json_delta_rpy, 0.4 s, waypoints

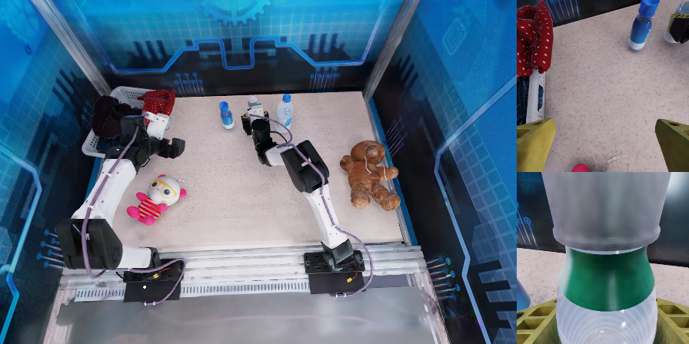R 589 -56 81, 97 14 -18, 15 -99 5, 55. L 399 241 199, 68 -27 -68, -36 -93 0, 84. Camera -144 -49 978, 46 -1 -89, -5 -100 -1

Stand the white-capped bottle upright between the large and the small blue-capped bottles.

{"right": {"position": {"x": 4.5, "y": -1.0, "z": -15.3}, "rotation": {"roll": 2.2, "pitch": -3.5, "yaw": -1.0}, "grip": 0.54}, "left": {"position": {"x": 0.1, "y": -0.1, "z": 0.1}, "rotation": {"roll": 0.0, "pitch": 0.1, "yaw": 0.0}}}
